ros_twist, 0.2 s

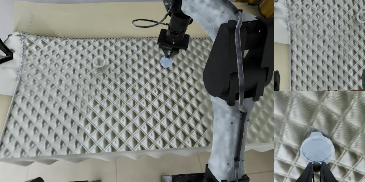R 455 -167 51, 1 1 -100, -33 -95 -1, 11. L 276 278 293, 45 -1 -89, -1 -100 1, 98. Camera 57 -6 556, 44 -5 -90, -6 -100 3

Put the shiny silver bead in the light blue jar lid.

right_twist: {linear: {x: 0.000, y: 0.000, z: 0.000}, angular: {x: 0.00, y: 0.00, z: 0.00}}
right_gripper: {position: 0.007}
left_twist: {linear: {x: 0.000, y: 0.000, z: 0.000}, angular: {x: 0.00, y: 0.00, z: 0.00}}
left_gripper: {position: 0.098}
